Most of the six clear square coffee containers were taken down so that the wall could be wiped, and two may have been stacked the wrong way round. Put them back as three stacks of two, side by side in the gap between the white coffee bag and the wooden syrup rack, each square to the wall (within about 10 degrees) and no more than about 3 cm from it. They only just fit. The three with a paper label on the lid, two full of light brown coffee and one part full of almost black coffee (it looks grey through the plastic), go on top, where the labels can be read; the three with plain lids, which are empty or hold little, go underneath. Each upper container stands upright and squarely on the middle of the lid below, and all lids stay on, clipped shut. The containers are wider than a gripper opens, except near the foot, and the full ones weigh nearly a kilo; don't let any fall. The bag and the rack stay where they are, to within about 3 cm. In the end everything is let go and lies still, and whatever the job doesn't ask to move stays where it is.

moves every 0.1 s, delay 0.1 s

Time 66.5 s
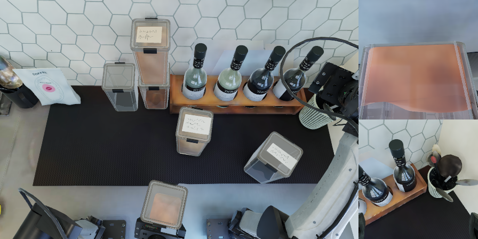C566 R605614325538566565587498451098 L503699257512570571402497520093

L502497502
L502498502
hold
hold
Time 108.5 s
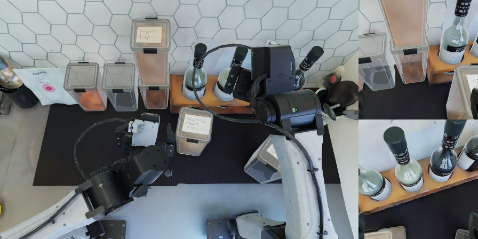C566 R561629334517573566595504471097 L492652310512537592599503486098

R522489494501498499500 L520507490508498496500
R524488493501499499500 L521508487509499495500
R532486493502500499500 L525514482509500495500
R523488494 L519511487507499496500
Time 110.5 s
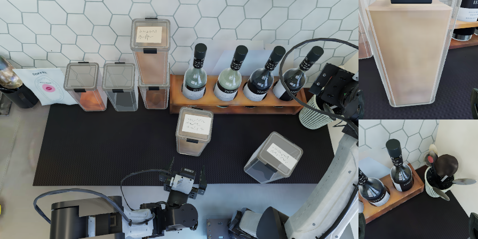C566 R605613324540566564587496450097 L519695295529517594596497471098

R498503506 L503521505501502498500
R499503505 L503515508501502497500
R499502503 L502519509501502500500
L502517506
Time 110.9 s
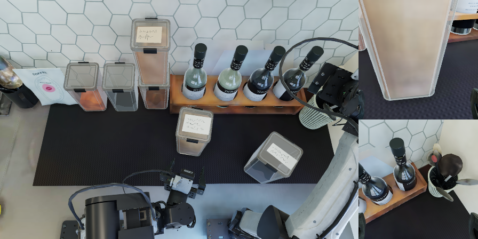C566 R605614325537567565588498452097 L519703297531516594595497469098

L502511506500501501500
L501508508
L500509509500499502500
L501511509500499503500
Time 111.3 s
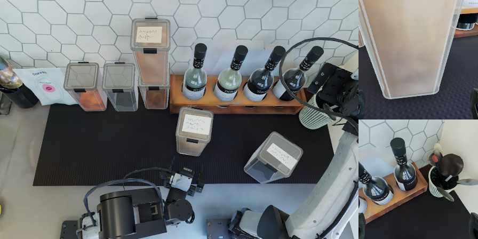C566 R605614325537567565588498452097 L519706299531516594595498469098

L502510507500499503500
L501510507500499503500
L500510507499499503500
L500510506499499503500
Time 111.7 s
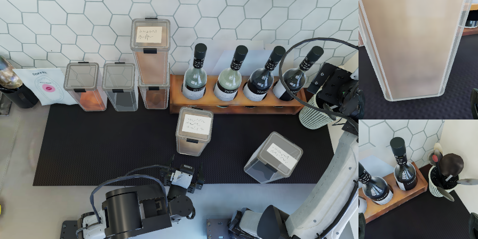C566 R605615325537567565588498452097 L519708302530517594595499470098

L501508504
L501509502499500503500
L500508500499501503500
L500508500500501503500
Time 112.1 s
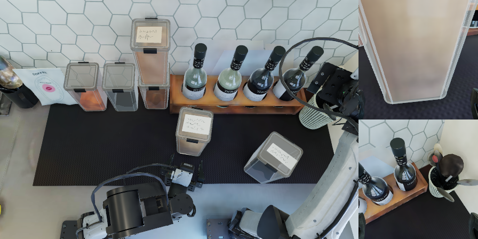C566 R605614325537567565588498452097 L519708303529517594596499471098

L500508500500500503500
L499508501500500503500
L500505501
hold
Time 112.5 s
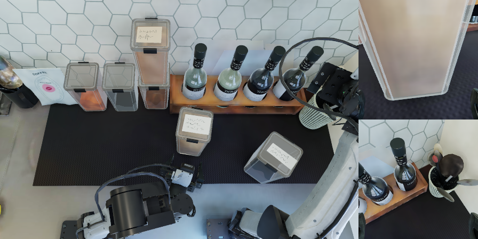C566 R605615325537567565588498452097 L519710303529518594595501470098

hold
hold
hold
hold
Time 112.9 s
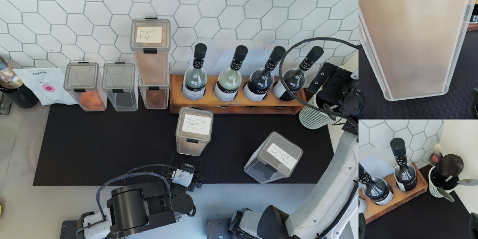C566 R605614325537567565588498452097 L519710303529518594595501470098

L502502507
L505504514500502501500
L504506519499501501500
L503505520
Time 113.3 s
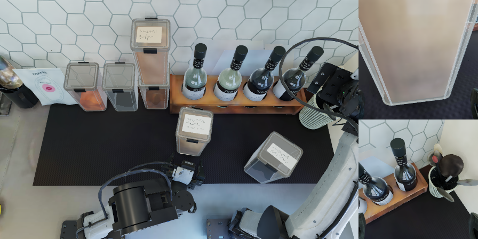C566 R605614325537567565588498452097 L519711306528518594596502471098

L505504514499500501500
L507504508499498502500
L508504504499496502500
L505505502499493503500
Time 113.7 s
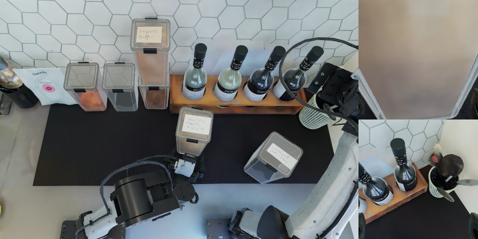C566 R605614325537567565588498452097 L521712311527518595596501472098

L500505504499491503500
L500504505499491502500
L500503508499494501500
L500502511499497501500
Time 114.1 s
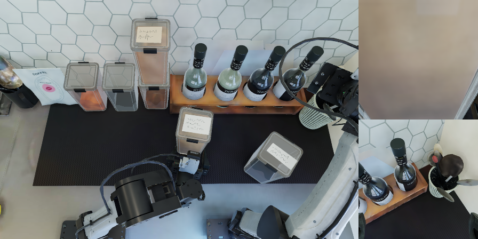C566 R605614325537567565588498452097 L522712314520518596598502480098

L499502512
L498502514499499500500
L498503509
L500503504
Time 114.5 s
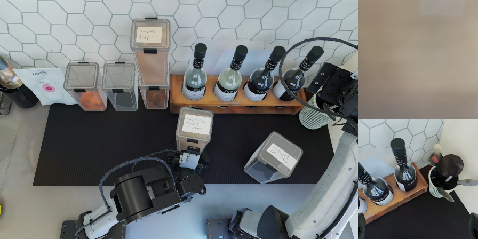C566 R605614325537567565588498452097 L522711318517518597598501482098

L501503500
L501502499
L501502499500500501471
L501502499500500501471
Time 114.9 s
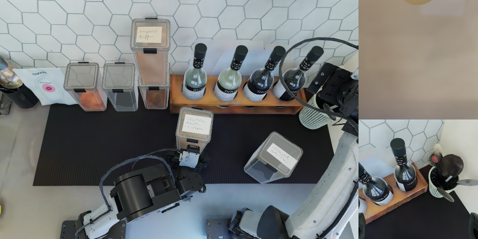C566 R605614325537567565588498452097 L522712318518518597598501482095

L499502500500500501479
L499502500500500501479
L499502500500500501479
L500498500
L500494500501500501490
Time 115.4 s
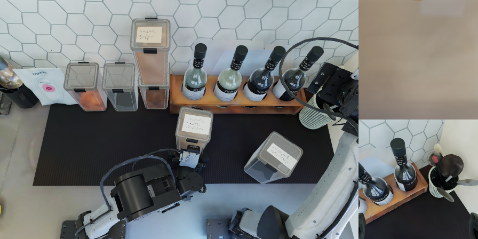C566 R605614325537567565588498452097 L522712318518518597598501482092

L500487500
L500480500502500502490
L500469500503500501490
L500458500504500499490
L500460500505499497490
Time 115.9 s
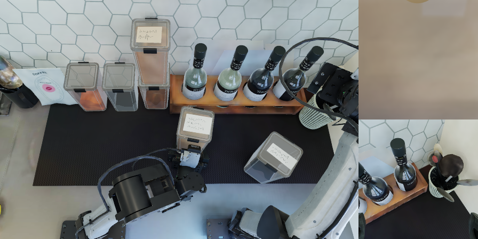C566 R605614325537567565588498452097 L522711318518520596598505481092

L500462501506498493490
L501463503507498490490
L501464503507497489490
L501464503507497489490
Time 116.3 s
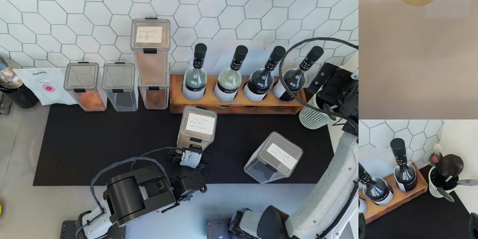C566 R605614325537567565588498452097 L522710318518521596597509480092

L501464503507498489490
L500465503506497489490
L502465504506497487490
L505467504506497486490
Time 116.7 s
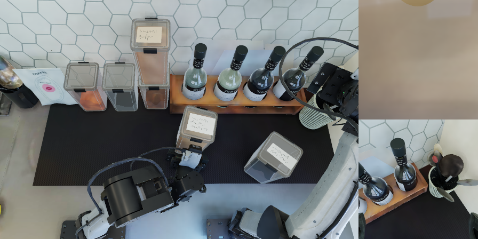C566 R605614325537567565588498452097 L521709317518522596597512479092

L504472505506497487490
L503480504505497489490
L504485503504498490490
L505489502503500492490
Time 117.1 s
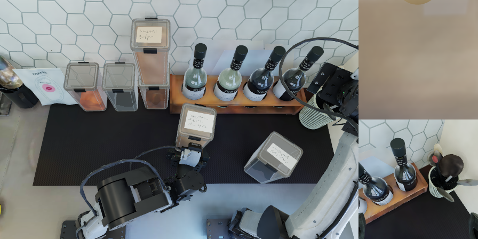C566 R605614325537567565588498452097 L521704318517518597598508482092

L505491502502500494490
L505495501501501496490
L504499501
L502501500
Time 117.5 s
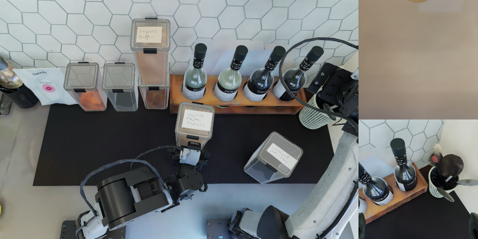C566 R605614325537567565588498452097 L522701319516514598599501483092

L501503500
L502503499
L501503499
L501503499
L501503499
L501503499
L501503499
L500503500
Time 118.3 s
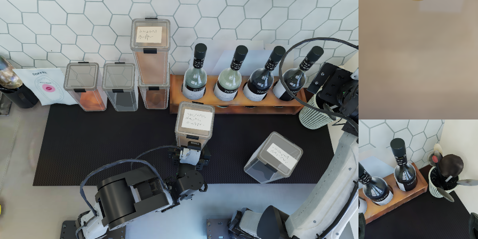C566 R605614325537567565588498452097 L522701319517514598598500483092

L500503500
L499503500
L499503499
L499502499
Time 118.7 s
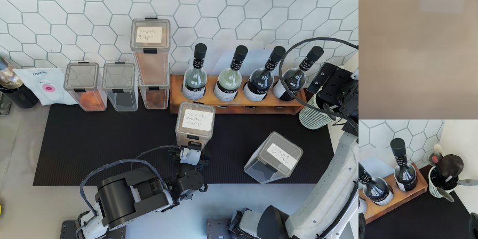C566 R605614325537567565588498452097 L522701319518514597598500482092

L491490501500499504490
L483477502500498506490
L470460504501497505490
L459448507503495503490
L449449510503494502490
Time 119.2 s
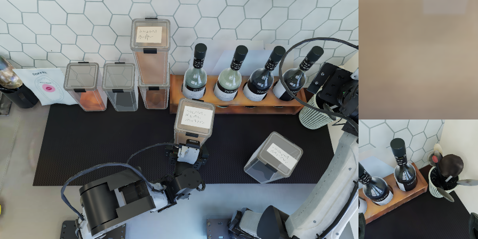C566 R605614325537567565588498452097 L518694319517515597598504482092

L445458509501494503490
L450474506498497505490
L457485504497499507490
L464492503496501507490
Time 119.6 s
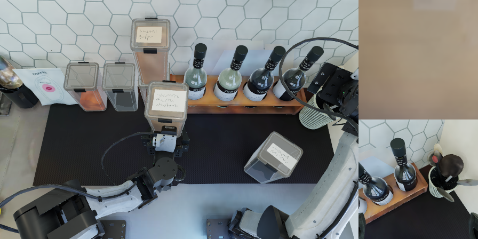C566 R605614325537567565588498452097 L500676322508509599600500491092

L480501501495502507490
L480500501496503506490
L477495502497502504490
L469490502498502503490
